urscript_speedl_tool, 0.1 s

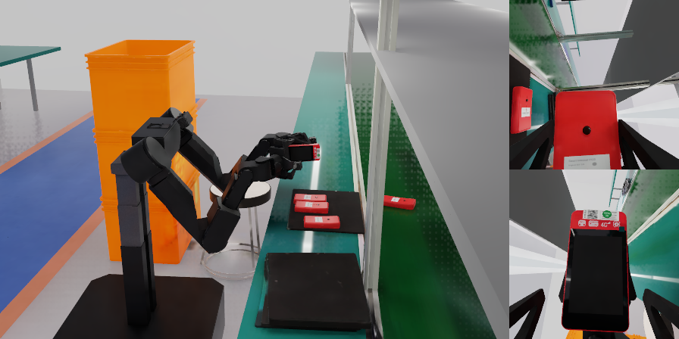R 139 609 1836, 67 -9 74, 12 99 1, 99. L 197 607 1855, 54 -6 -84, -12 -99 0, 60. Base. Camera 803, 0 34 94, 100 0 0

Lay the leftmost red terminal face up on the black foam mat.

speedl(in_tool([0.036, 0.018, 0.011, -0.07, 0.07, -0.02]), a=5) # right
rq_move(3) # right
speedl(in_tool([0.000, 0.000, 0.000, 0.00, 0.00, 0.00]), a=5) # left
rq_move(204) # left
set_base([0.000, 0.000, 0.00])
